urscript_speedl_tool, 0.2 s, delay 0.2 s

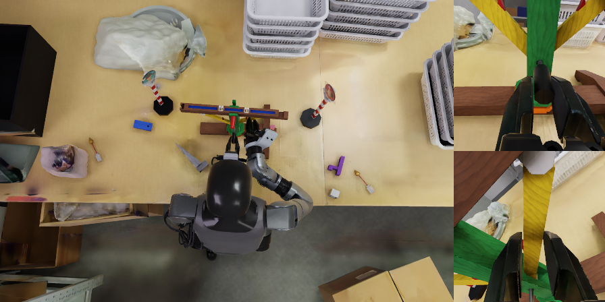R 87 1178 366, -6 20 98, 75 66 -9, 17. L 25 1243 316, 10 3 99, 99 -6 -9, 15. Camera 1340, 0 98 22, 100 0 0

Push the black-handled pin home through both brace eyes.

speedl(in_tool([0.000, 0.000, 0.000, 0.00, 0.00, 0.00]), a=5) # right
rq_move(255) # right
speedl(in_tool([0.001, -0.003, 0.002, 0.00, 0.00, 0.00]), a=5) # left
rq_move(216) # left
